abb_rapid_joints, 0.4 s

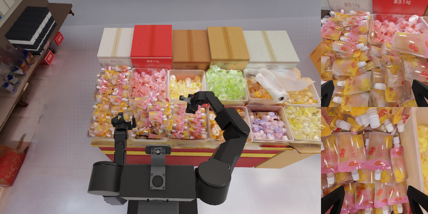R joints -59 31 63 -59 -43 55 49, 542 -173 272, 16 36 -92, 98 -17 11, 80. L joints -3 -4 2 113 5 1 -42, 437 235 321, 93 2 -37, 3 -100 1, 99. Camera -115 -26 1404, 50 3 -87, 2 -100 -2
T_ROB_R: MoveAbsJ [-58.6,31.0,62.6,-59.1,-42.9,55.3,48.5], vmax, fine, tool0;
T_ROB_R: g_MoveTo 80.2;
T_ROB_L: MoveAbsJ [-2.8,-4.0,2.4,113.3,4.5,1.3,-42.5], vmax, fine, tool0;
T_ROB_L: g_MoveTo 99.3;

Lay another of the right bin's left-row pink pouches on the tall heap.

T_ROB_R: MoveAbsJ [-57.1,26.9,62.1,-41.8,-31.0,60.0,33.3], vmax, fine, tool0;
T_ROB_R: g_MoveTo 81.2;
T_ROB_L: g_MoveTo 99.1;
